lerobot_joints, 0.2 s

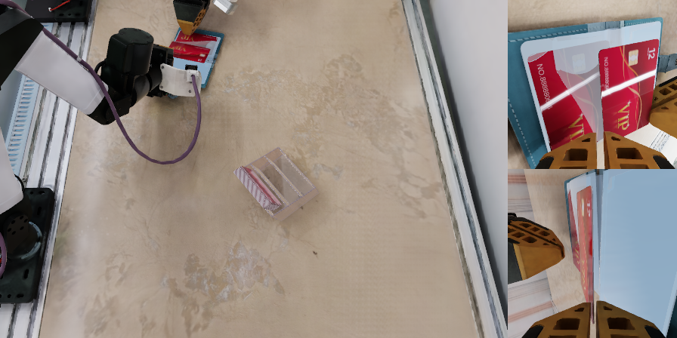R joints 54 110 37 42 -15 81, 226 77 37, 28 82 -50, -17 -47 -87, 1. L joints -8 108 60 -49 42 10, 264 153 37, -20 -65 -74, -22 -70 68, 0. Camera 382 -537 753, 2 44 -90, 100 -3 1
{"right_j1.pos": 53.8, "right_j2.pos": 110.1, "right_j3.pos": 37.0, "right_j4.pos": 42.2, "right_j5.pos": -15.1, "right_j6.pos": 81.3, "right_grip.pos": 1, "left_j1.pos": -8.2, "left_j2.pos": 108.1, "left_j3.pos": 59.9, "left_j4.pos": -49.4, "left_j5.pos": 42.3, "left_j6.pos": 10.3, "left_grip.pos": 0}

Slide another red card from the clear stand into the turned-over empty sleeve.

{"right_j1.pos": 53.8, "right_j2.pos": 110.1, "right_j3.pos": 37.0, "right_j4.pos": 42.2, "right_j5.pos": -15.1, "right_j6.pos": 81.3, "right_grip.pos": 0, "left_j1.pos": -8.3, "left_j2.pos": 109.6, "left_j3.pos": 59.7, "left_j4.pos": -48.2, "left_j5.pos": 42.2, "left_j6.pos": 10.6, "left_grip.pos": 0}
